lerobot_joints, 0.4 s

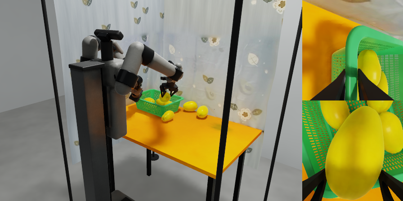R joints -57 10 -53 -74 15 61 -50, 535 29 154, 6 35 -94, 93 -37 -8, 71. L joints -83 23 -117 -87 -114 -56 -35, 460 250 104, 63 48 -62, 71 -3 70, 16. Camera -812 -937 720, 72 60 -34, 64 -77 0
{"right_j1.pos": -56.7, "right_j2.pos": 10.5, "right_j3.pos": -53.0, "right_j4.pos": -74.0, "right_j5.pos": 15.0, "right_j6.pos": 60.5, "right_j7.pos": -49.8, "right_grip.pos": 79, "left_j1.pos": -83.3, "left_j2.pos": 23.3, "left_j3.pos": -117.0, "left_j4.pos": -87.0, "left_j5.pos": -114.2, "left_j6.pos": -56.4, "left_j7.pos": -35.1, "left_grip.pos": 17}

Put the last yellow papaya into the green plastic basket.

{"right_j1.pos": -59.5, "right_j2.pos": 2.7, "right_j3.pos": -61.5, "right_j4.pos": -62.6, "right_j5.pos": 4.4, "right_j6.pos": 52.4, "right_j7.pos": -57.4, "right_grip.pos": 73, "left_j1.pos": -83.3, "left_j2.pos": 23.3, "left_j3.pos": -117.0, "left_j4.pos": -87.0, "left_j5.pos": -114.2, "left_j6.pos": -56.4, "left_j7.pos": -35.1, "left_grip.pos": 10}
